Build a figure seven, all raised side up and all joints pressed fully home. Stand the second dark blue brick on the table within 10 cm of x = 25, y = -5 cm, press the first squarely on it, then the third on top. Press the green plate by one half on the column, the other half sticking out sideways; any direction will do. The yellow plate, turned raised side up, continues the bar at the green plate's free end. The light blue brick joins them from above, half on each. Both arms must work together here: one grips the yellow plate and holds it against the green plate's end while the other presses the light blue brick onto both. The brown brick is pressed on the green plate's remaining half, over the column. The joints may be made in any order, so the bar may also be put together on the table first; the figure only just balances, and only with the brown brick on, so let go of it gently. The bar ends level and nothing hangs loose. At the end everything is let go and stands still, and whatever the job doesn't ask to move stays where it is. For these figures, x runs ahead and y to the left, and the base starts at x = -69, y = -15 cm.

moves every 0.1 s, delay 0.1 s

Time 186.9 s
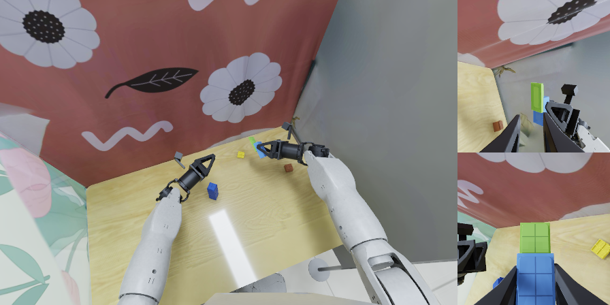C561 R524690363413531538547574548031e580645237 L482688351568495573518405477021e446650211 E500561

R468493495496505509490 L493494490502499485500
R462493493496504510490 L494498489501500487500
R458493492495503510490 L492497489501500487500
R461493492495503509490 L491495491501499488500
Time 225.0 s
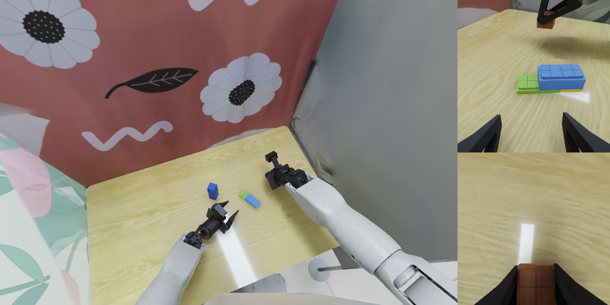C561 R538725349471582550586499552031e601642231 L501730315567530568571499430055e440648195 E500561

R481496492500493500490
R481497493500493500490
R475497491501490500490
R475497492501490500490
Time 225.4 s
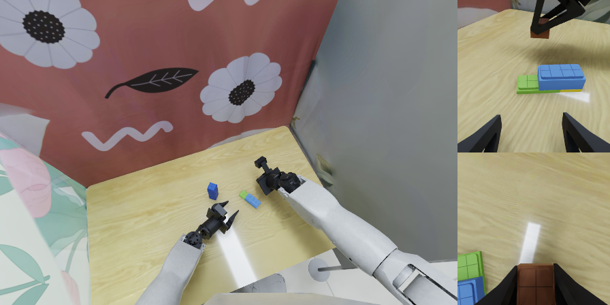C561 R528726343464582545578500563031e601641232 L501730315567530568571499430055e440648195 E500561

R476498491500491500490e494501503
R478498493501492500490e493501502
R482498495500495501490
R487500494500497501490
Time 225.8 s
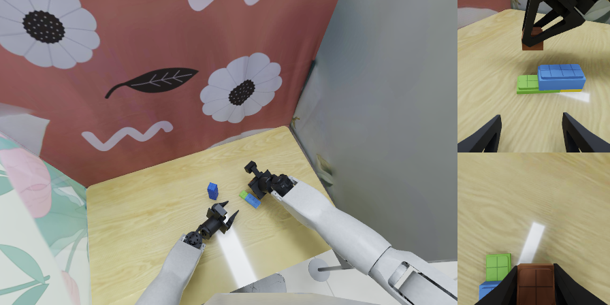C561 R519726339459582540569499572031e600642234 L501730315567530568571499430055e440648195 E500561

R489502495501497500490
R491502496
R492502496
R495503497
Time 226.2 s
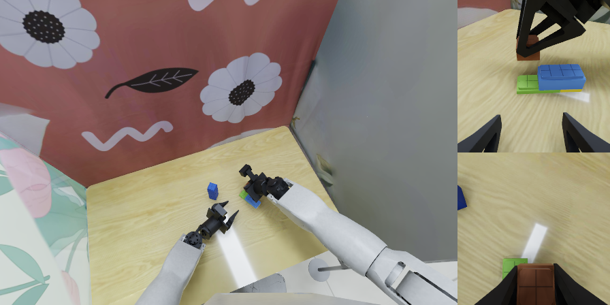C561 R515727336457582539566499575031e599642234 L501730315567530568571499430055e440648195 E500561

R498504497
R498504496
R498504496
R497505495
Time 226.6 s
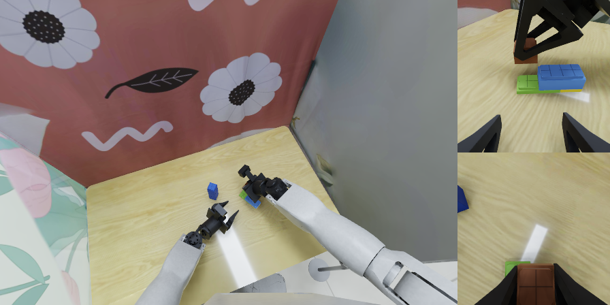C561 R514727336457581539566499575031e598642234 L501730315567530568571499430055e440648195 E500561

R498505495
R498504496
R499502498
R499501498
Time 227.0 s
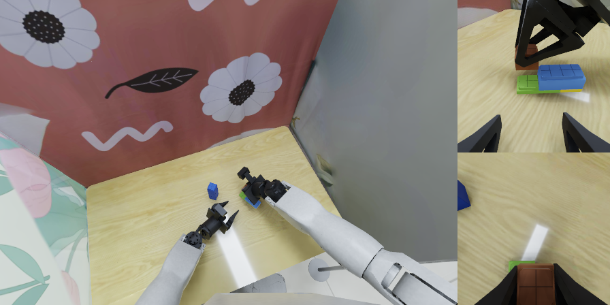C561 R513729335457581539566499575031e597643233 L501730315567530568571499430055e440648195 E500561

R499501498
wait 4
R497502499
R495503499
R494504498
R495504497
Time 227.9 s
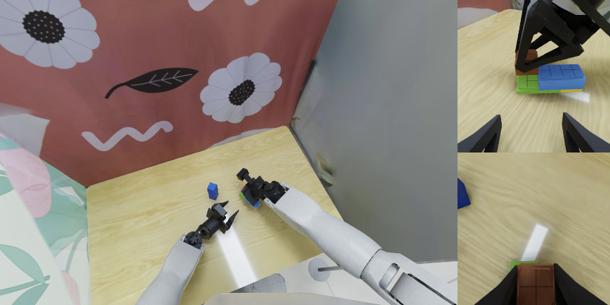C561 R512731334457581539566499575031e596643233 L501730315567530568571499430055e440648195 E500561

R497503498
R499503498
R499503497
R499502497
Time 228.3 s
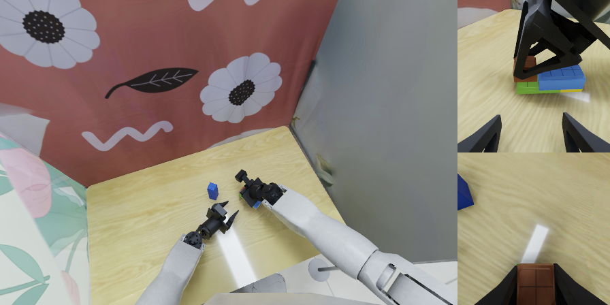C561 R511732333457581539566499575031e595643233 L501730315567530568571499430055e440648195 E500561

R499502497
R499501498
R500501499
hold
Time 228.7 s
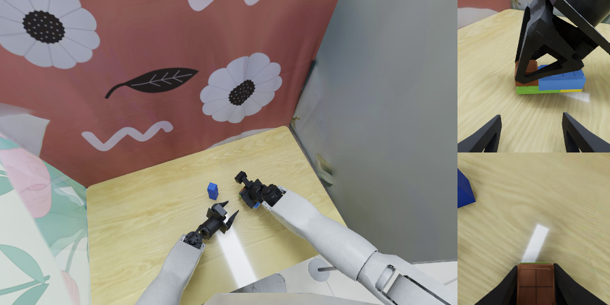C561 R511733332457581539566499575031e594644232 L501730315567530568571499430055e440648195 E500561

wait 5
R499500499
hold
R499501499
hold
R500501499
hold
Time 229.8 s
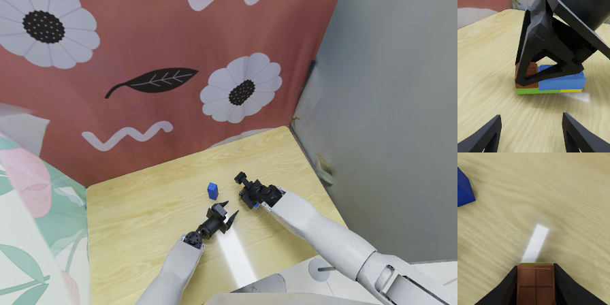C561 R510734332457581539566499575031e594644232 L501730315567530568571499430055e440648195 E500561

hold
R500500500
R500501500
hold
R500502499
R501503499
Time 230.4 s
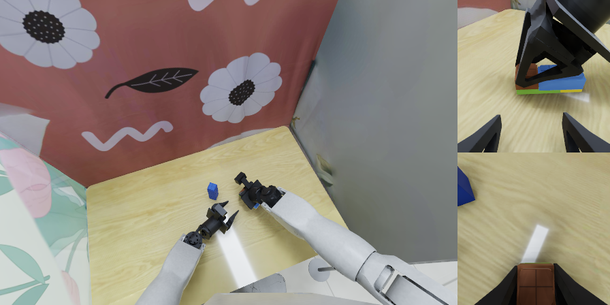C561 R510734332457581540566499575031e594644232 L501730315567530568571499430055e440648195 E500561

R502504499
R502504498
R503505498
R503506498
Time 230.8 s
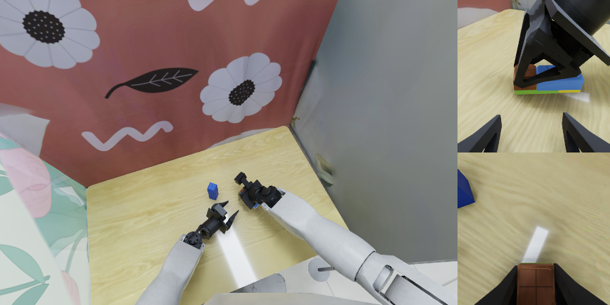C561 R510735332456580540566499575031e593644232 L501730315567530568571499430055e440648195 E500561

R504505498
R503504498
R503504497
R503503498
R503503498
R503504497
R503503498
R503503498
R502495498 L493495500502497500500
R501487498 L487492500504494498500
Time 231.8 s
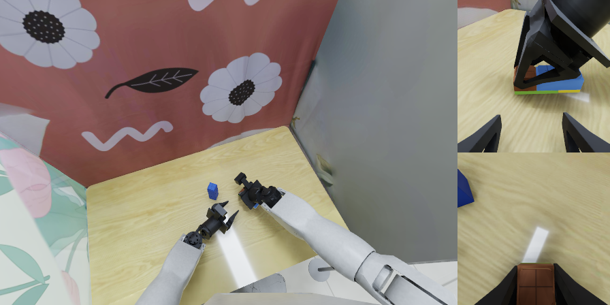C561 R510735332456580540566499575031e594644232 L501730315567530568572499430055e440648194 E500561

R498474499 L481489497505492497500
R497464502500499500490 L475488497505489496500
R496467503 L479490497505491496500
R497466505 L482490497505492497500
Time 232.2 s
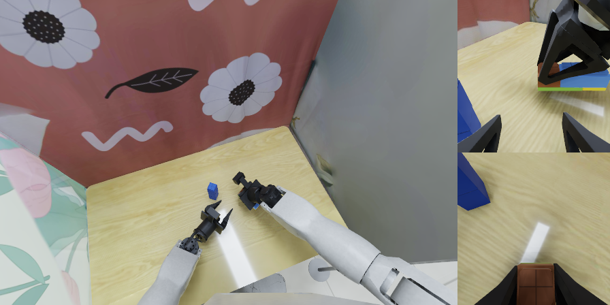C561 R509728330457582538565499576031e596643231 L493726315559522577579501439055e440647190 E500561

R497463505 L480488498505491496500
R497459506 L476486500506489495500
R498472504 L485493498503493498500
R496473503 L487493497503494498500
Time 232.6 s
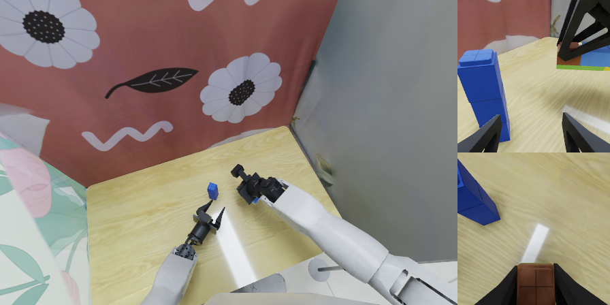C561 R507714331457582538565499576031e599642231 L485721315550513586586502449055e441646186 E500561

R494467503500499501490 L482488500505492496500
R493461504 L478486500506490496500
R495471506 L485493499503493498500
R486478507501494501490 L490495498502495498500
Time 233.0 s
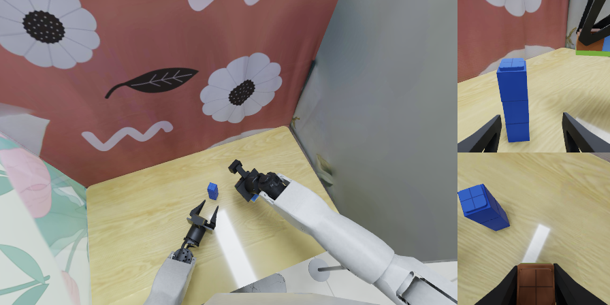C561 R504705330456582537564500576031e601642232 L479718315541505591591501458055e442646183 E500561

R475478507501489501490 L489493499503495497500
R475475512502489501490 L488492500503494497500
R475481516502488500490e498487539 L492496500501496499500
R471489514501486500490e495485543 L497498499
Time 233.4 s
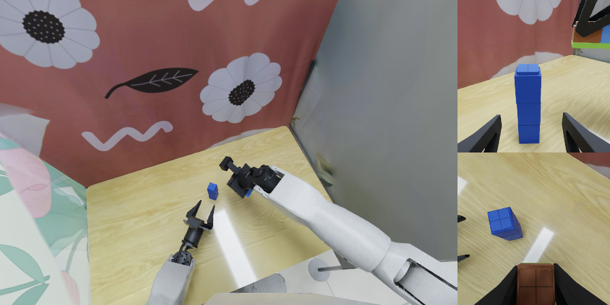C561 R496699331451582531554500584031e601639240 L475716314536501593593500464055e444645181 E500561

R480491513501490500490 L499498500
R484489515502493501490 L499498500
R483491511502492501490 L498499500
R487495504500494500490 L498498500e506500499
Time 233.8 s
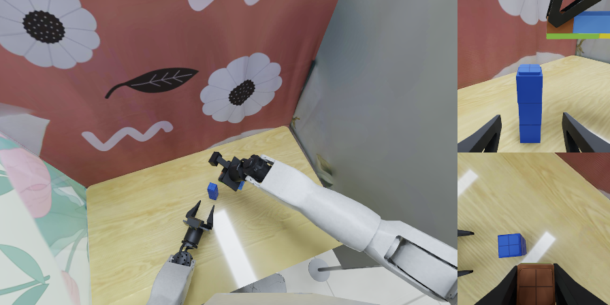C561 R488698334447582524541500591031e599636251 L475716314535501594594500465055e444645181 E500561

R487495506501496501490 L499499500e507500499
R487497504501496501490 L502499499
R489495504501497501490 L503500499
R492498501e498495509 L502500500
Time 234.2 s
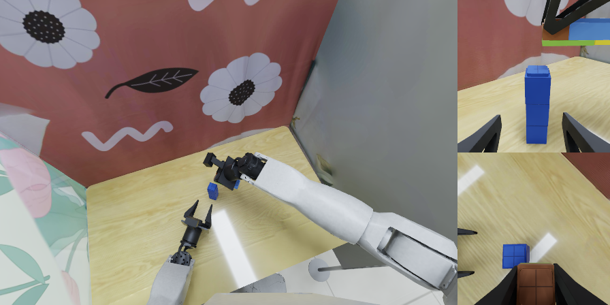C561 R484698334446582520535500594031e596635255 L473715315533501594594500467055e445645181 E500561

R494500500e499496507
R496500502
R497500502
R495500501
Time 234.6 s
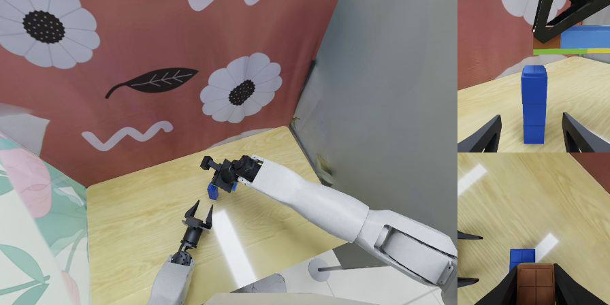C561 R482701333446582519534500594031e595634257 L474715315534501594594500466055e445645181 E500561

R495499499
R495499500
R497498501
R497499501
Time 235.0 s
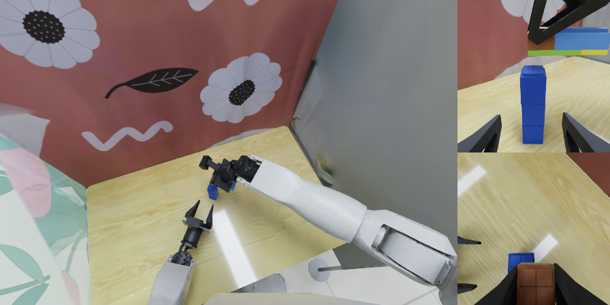C561 R480701333446582520534500594031e594635257 L474715315534501594594500466055e446645181 E500561

R498498501 Le506499499
R498497500e501496504 Le506499499
R498496500e502496504
R499496501
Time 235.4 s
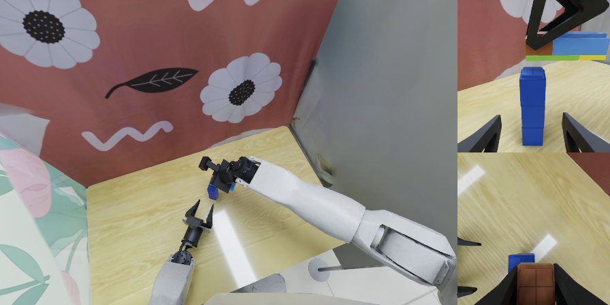C561 R480703332446582520534499594031e594635257 L475715315535500594594500465055e447646181 E500561

R501494505
R501493506
R501496503
hold
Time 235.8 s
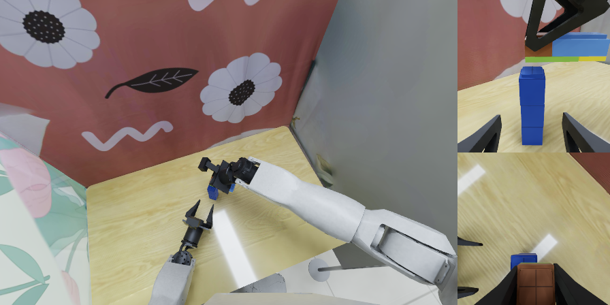C561 R480702332446582520534499594031e594634257 L475715315535500594594500465055e447646181 E500561

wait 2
R498500498
R497501496
R495502494
R495503493
R495502495
R495502494
